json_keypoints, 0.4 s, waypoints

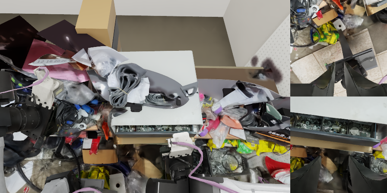R 141 -42 1324, 90 14 -42, 18 -98 7, 44. L 160 322 1423, 43 -20 -88, -37 -93 3, 14. Camera -8 46 1953, 47 2 -88, 5 -100 1
{"right": {"points": [33.1, -58.6, 1375.0, 134.7, -10.8, 1321.9, 146.4, -73.9, 1326.3]}, "left": {"points": [107.7, 346.5, 1527.9, 153.5, 306.5, 1423.1, 166.2, 337.8, 1422.1]}}

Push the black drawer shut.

{"done": true}
